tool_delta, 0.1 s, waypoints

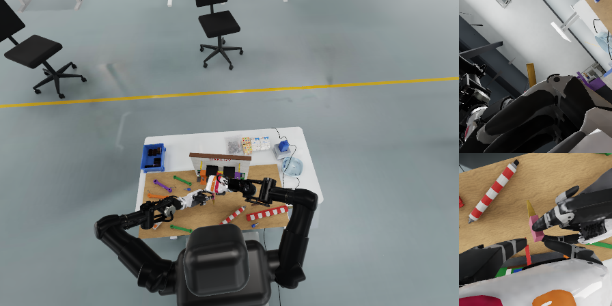R -80 1037 338, -10 99 -7, -98 -9 19, 20, tips -24 123 188, -26 165 194, -32 130 140, -50 131 137, -69 135 136. L -83 1060 335, 100 -6 4, 2 70 71, 19, tips 25 127 189, 26 168 194, 33 132 138, 50 134 137, 68 137 134. Camera 1314, 0 87 49, 100 0 0

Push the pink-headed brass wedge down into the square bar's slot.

R496483494491504519506t500501500i500500500 L508491466505495520481t500500500
